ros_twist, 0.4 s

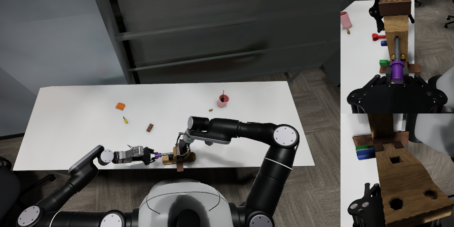R 303 -9 167, -25 30 -92, -97 -5 25, 20. L 291 115 168, 11 -87 -48, -99 -9 -7, 17. Camera 59 29 1159, 43 0 -90, -5 -100 -2

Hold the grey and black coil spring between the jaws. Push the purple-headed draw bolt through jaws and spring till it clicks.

right_twist: {linear: {x: -0.002, y: 0.000, z: 0.000}, angular: {x: 0.00, y: 0.00, z: 0.01}}
right_gripper: {position: 0.000}
left_twist: {linear: {x: 0.000, y: -0.013, z: 0.001}, angular: {x: -0.01, y: 0.15, z: 0.00}}
left_gripper: {position: 0.000}
